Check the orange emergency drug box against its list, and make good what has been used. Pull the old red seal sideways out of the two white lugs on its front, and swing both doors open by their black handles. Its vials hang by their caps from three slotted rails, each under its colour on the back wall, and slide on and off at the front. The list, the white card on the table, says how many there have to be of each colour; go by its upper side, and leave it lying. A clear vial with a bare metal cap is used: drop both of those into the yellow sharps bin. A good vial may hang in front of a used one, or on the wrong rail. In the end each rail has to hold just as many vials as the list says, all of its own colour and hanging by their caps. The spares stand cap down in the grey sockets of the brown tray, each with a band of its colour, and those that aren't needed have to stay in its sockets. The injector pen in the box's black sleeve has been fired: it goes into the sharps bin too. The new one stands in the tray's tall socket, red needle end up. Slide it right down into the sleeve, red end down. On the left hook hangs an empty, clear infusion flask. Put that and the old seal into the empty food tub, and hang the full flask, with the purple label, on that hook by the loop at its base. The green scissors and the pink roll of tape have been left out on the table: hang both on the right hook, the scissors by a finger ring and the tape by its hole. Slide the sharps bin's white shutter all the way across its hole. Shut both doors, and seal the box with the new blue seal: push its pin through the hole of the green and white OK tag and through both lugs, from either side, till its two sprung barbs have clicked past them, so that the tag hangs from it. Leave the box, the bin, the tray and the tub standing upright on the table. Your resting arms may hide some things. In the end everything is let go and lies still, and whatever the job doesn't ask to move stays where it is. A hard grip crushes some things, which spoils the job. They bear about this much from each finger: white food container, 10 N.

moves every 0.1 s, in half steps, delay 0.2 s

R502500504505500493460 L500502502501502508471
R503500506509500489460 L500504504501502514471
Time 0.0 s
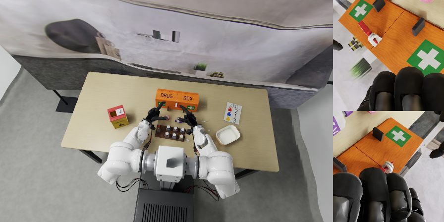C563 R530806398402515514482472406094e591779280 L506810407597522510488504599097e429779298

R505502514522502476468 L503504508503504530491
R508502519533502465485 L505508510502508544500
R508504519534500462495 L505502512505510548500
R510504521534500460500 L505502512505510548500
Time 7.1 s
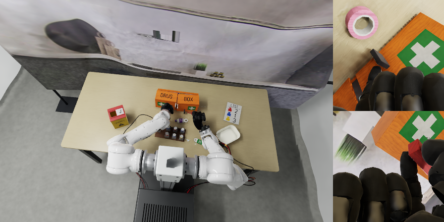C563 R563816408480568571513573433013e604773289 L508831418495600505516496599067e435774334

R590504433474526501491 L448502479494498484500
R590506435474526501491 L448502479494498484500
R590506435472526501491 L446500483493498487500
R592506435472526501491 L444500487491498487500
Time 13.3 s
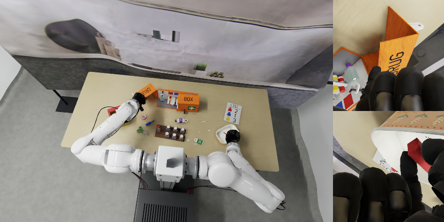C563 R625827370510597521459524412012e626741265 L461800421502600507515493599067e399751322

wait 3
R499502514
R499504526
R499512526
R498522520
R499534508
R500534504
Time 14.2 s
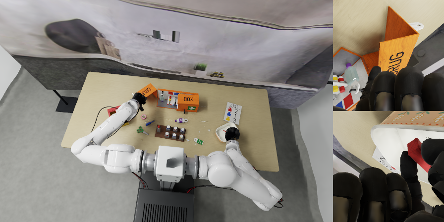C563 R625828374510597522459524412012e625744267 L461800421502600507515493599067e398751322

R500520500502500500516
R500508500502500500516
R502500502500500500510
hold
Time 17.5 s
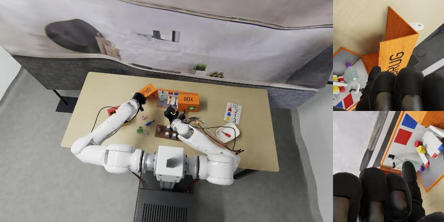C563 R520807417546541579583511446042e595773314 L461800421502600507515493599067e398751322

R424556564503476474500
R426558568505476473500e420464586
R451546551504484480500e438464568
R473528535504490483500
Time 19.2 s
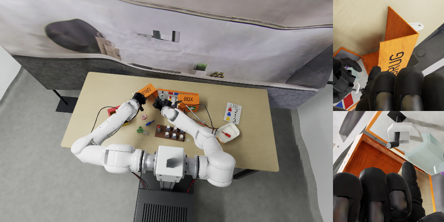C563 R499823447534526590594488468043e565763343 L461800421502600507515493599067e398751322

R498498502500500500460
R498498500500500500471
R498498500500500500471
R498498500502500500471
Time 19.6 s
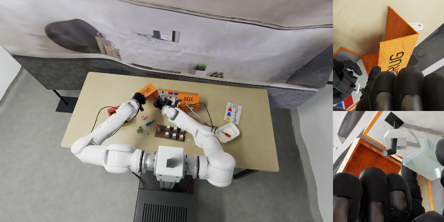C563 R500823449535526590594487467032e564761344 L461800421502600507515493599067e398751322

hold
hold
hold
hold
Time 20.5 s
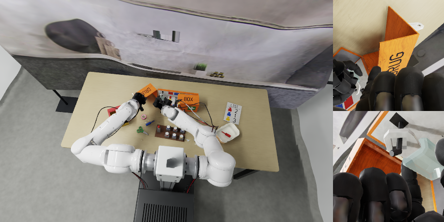C563 R500821448535525590594488467032e566761344 L461800421502600507515493599067e398751322

R492492463
R494486460
R493486454498500502490
R524478437489516513490
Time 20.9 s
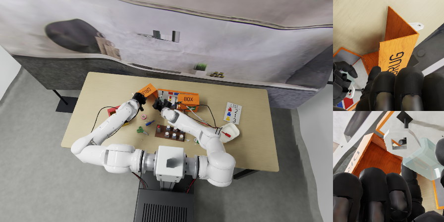C563 R499819442535525590594488467032e573763342 L461800421502600507515493599067e398751322

R553468422482532522490
R564460419478538526490
R562458419479538528490
R571462427481536530490
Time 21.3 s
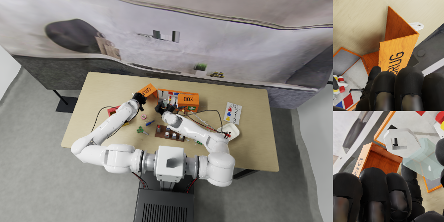C563 R507814430546536581588492453032e584767334 L461800421502600507515493599067e398751322

R578470432479534530490
R588482439479534534490
R593488445483532536490
R599498448483532536490e565490425
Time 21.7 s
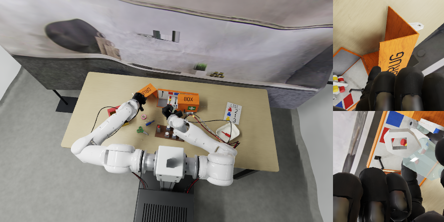C563 R522808415555559560573501432032e595772320 L461800421502600507515493599067e398751322

R602500450484532538490e565480427
R606504455486530540490
R606508457486528540490
R611512461486528540490
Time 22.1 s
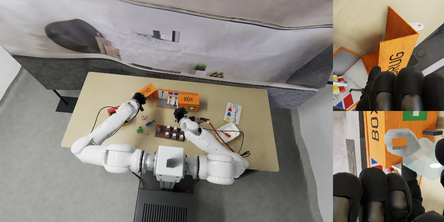C563 R542808405546580539554509416032e607769305 L461800421502600507515493599067e398751322

R611514463488528539490
R615516462490528537490
R615518460488526537490
R615518462487526535490
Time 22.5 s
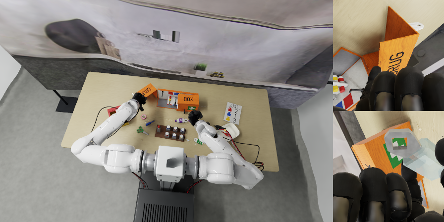C563 R564811397525594523532514406032e619760290 L461800421502600507515493599067e398751322

R619520464489528533490
R617522460489528531490
R618524458489528527490
R616522458490530523490
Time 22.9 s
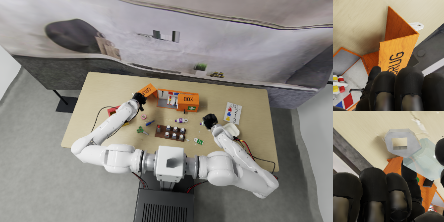C563 R585814389500599512510512401032e627747279 L461800421502600507515493599067e398751322

R616522458492530521490
R614522457494528519490
R614522457493528515490
R583516468495522511490
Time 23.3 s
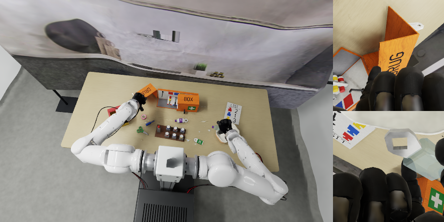C563 R608818381483598508487506401032e630737272 L461800421502600507515493599067e398751322

R552508479497514506490
R521502490498506504490
R508500497
hold
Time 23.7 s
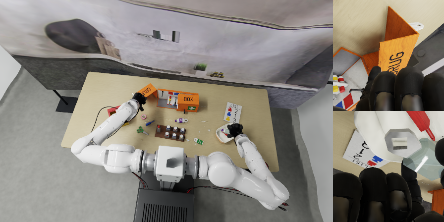C563 R623821375477597507474501404032e629736267 L461800421502600507515493599067e398751322

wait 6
R501522508
R502544516
R501552512
R499548508
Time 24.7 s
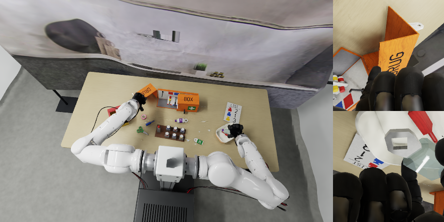C563 R623822376477597507473501404032e629737268 L461800421502600507515493599067e398751322

R498528504500500500514
R498508502500500500511
R500498504502500500508
hold
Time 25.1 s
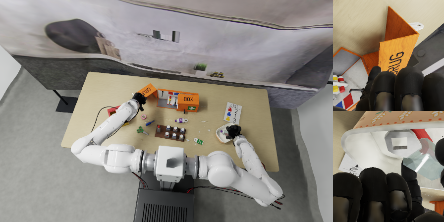C563 R623831377477597507473500404034e627744271 L461800421502600507515493599067e398751322

hold
hold
hold
R500490500
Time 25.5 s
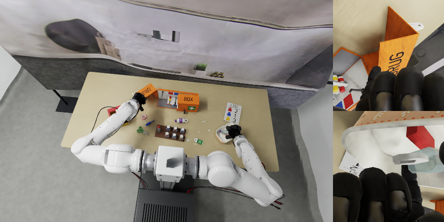C563 R623831377477597508473501404037e627744271 L461800421502600507515493599067e398751322

R500480500
R494454503
R486436503498498500500
R443452518500494500513
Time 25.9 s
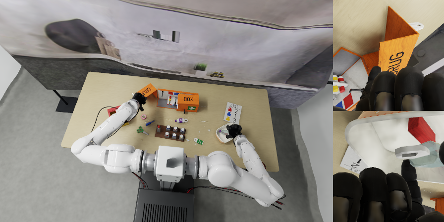C563 R623828378477597508473501404037e628742271 L461800421502600507515493599067e398751322

R408478529500492500513
R387498533500490504506e495532527
R387502539502490504500
R385508538502490504500
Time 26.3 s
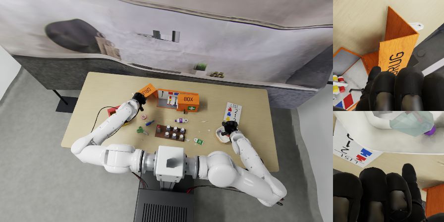C563 R612821381477597506476500403049e629740271 L461800421502600507515493599067e398751322

R385506540502490504500
R387504539500490504500
R388502541502490504500
R388504541502490504500
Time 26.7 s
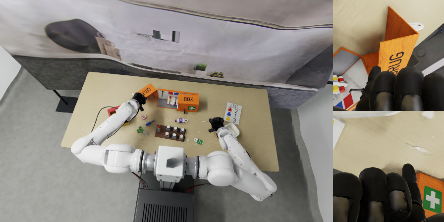C563 R589823389475597504483500401049e624752278 L461800421502600507515493599067e398751322

R387506539500492504500
R391508539500492504500
R391506539500492504500
R393508537500492502500
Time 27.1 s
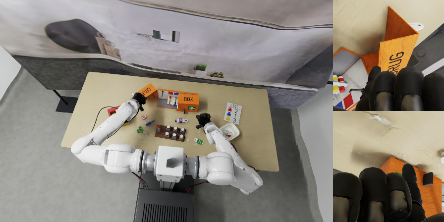C563 R570824395473596503488500401049e616763285 L461800421502600507515493599067e398751322

R391508537502490502500
R420506526500492502500
R451504517
R481504510
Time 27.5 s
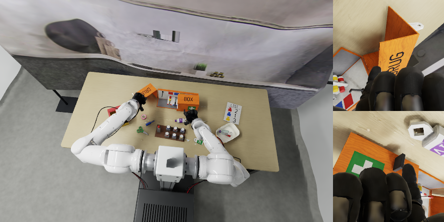C563 R546826404471596502495501400049e605773295 L461800421502600507515493599067e398751322

R492502503
hold
hold
hold
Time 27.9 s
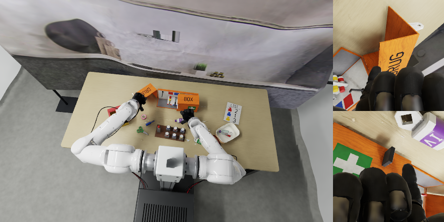C563 R541827405471596501496500400049e601775299 L461800421502600507515493599067e398751322

R498518502500496500500
R494534505500494500500
R494544505500492500500
R492544505500492500500
R496540502
R494532501
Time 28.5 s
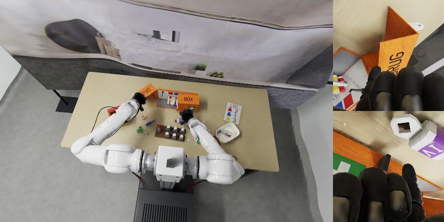C563 R540833406471596501501501400049e600775300 L461800421502600507515493599067e398751322

R496520498
R496514498
R498506500500500500460
R498502500500500500460
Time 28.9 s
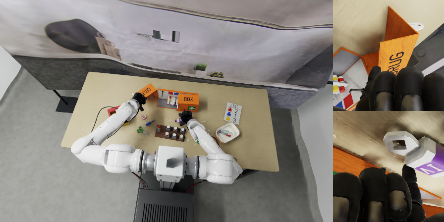C563 R540838407471596500502501400049e598776301 L461800421502600507515493599067e398751322

R500500500500500500473
R500500500500500500473
R500500500500500500473
hold
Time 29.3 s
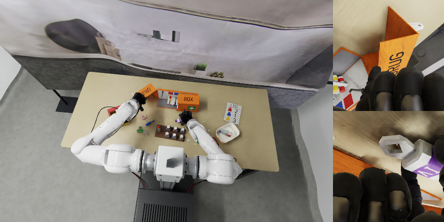C563 R539839407471596500502501400030e597776301 L461800421502600507515493599067e398751322

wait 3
R500488500
R500474500
R486454497509490489490
R473444495516482478490
R457452492521476472490
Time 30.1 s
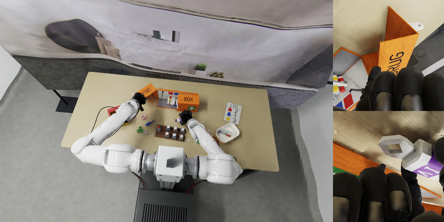C563 R539836407473596501503502400030e598776301 L461800421502600507515493599067e398751322

R455466492525474467490
R453478489525474465490
R453478491525474465490
R451478495523474466490
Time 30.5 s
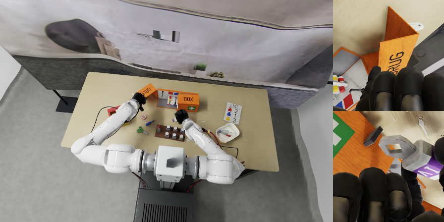C563 R532828405495599514521515403030e600774303 L461800421502600507515493599067e398751322

R452478499523474466490
R452480507523474466490
R455484513523474466490
R458488522525474465490
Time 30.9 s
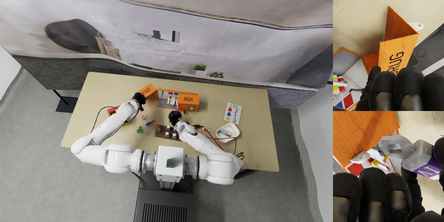C563 R524824405517593532543522413030e599774309 L461800421502600507515493599067e398751322

R461492528523474464490
R462492538523474464490
R462492546525474465490
R463496554525474463490
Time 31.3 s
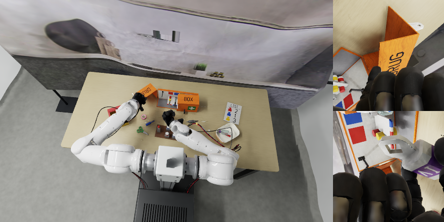C563 R515821410532579552564522427030e595773317 L461800421502600507515493599067e398751322

R466500560523474464490
R467498568523476464490
R469498569524476461490
R469498569525474463490
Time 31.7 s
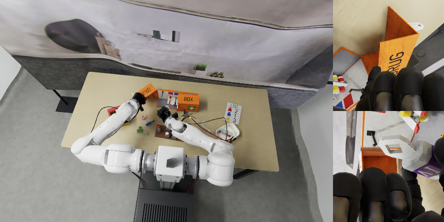C563 R507820421538559571582515444030e588770328 L461800421502600507515493599067e398751322

R471500571525476463490
R481500554517484472490
R489500533510490483490
R497502514505496491490
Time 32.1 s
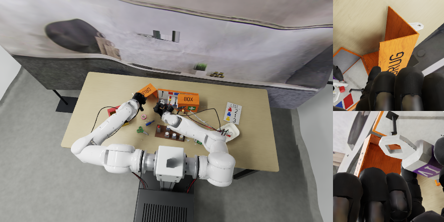C563 R500819435536536586592501461030e579765338 L461800421502600507515493599067e398751322

R498500504
hold
hold
hold
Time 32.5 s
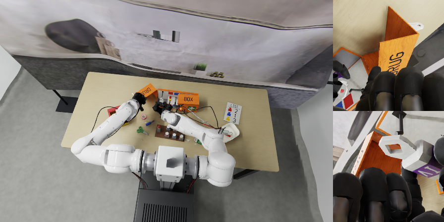C563 R499820437535531588593497464030e576763341 L461800421502600507515493599067e398751322

R503500514
R505502528
R505506534
R507510533
R507510533
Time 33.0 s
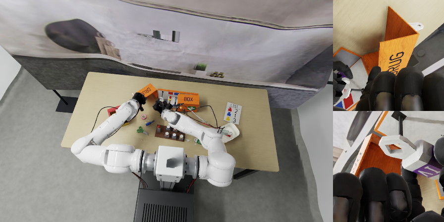C563 R500820441535531588593496464030e574763342 L461800421502600507515493599067e398751322

R510506535
R506506521
R505508508
R502508500
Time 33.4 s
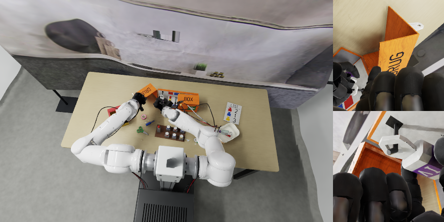C563 R500822447535531588593496464030e568761344 L461800421502600507515493599067e398751322

R500504498
R498504498
R498504498
R498502496
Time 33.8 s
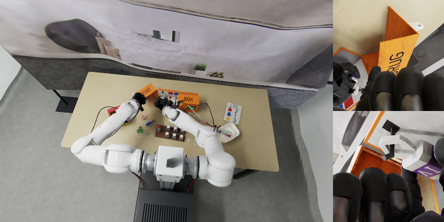C563 R501822448536530588593496463030e567761344 L461800421502600507515493599067e398751322

R500502496
hold
hold
hold
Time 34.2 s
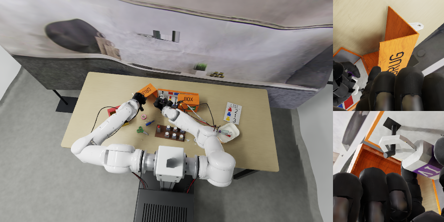C563 R501822447535531588593497464030e567761344 L461800421502600507515493599067e398751322

hold
R500502500500498500514
R500500500500498500513
R502500502500500500510
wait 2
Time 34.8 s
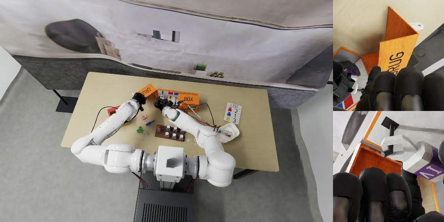C563 R501823447535531588593497464036e567761344 L461800421502600507515493599067e398751322

hold
hold
R493498473
R487496445
R482496421498502504529
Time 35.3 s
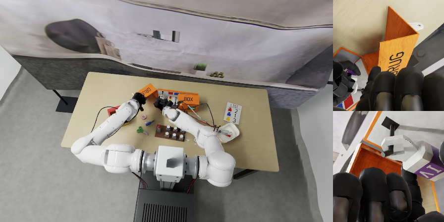C563 R501822447536531588593497464037e568762343 L461800421502600507515493599067e398751322

R488494415495504509529
R524494415488516519513
R558494420483530528500
R569488425483534532500
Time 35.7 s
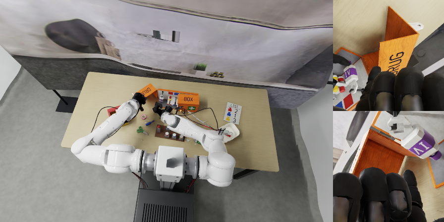C563 R501821433538534586591499459065e578766338 L461800421502600507515493599067e398751322

R565486425483532534500
R564490433481532534500
R562490440481534534500
R559490450481534532500
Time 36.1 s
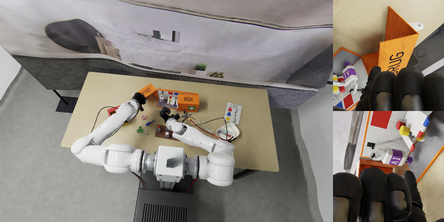C563 R516820418548554569577511438066e591770325 L461800421502600507515493599067e398751322

R556492456481532532500
R555492464483532534500
R553496471483534532500
R548498479481534532500
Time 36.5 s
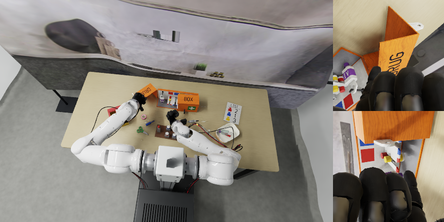C563 R528819408547574548556517419066e598772314 L461800421502600507515493599067e398751322

R543496486481534532500
R538494494483534532500
R532494499483534532500e497504490
R523494508483536530500e486508499
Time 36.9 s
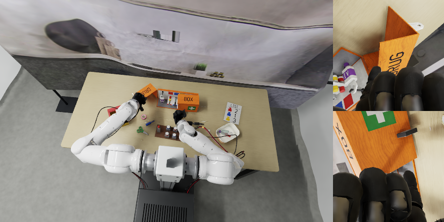C563 R538820404537589525530514406066e600774307 L461800421502600507515493599067e398751322

R516494515485536528500
R510496517485536530500
R512498519483538530500
R508496515488528521500
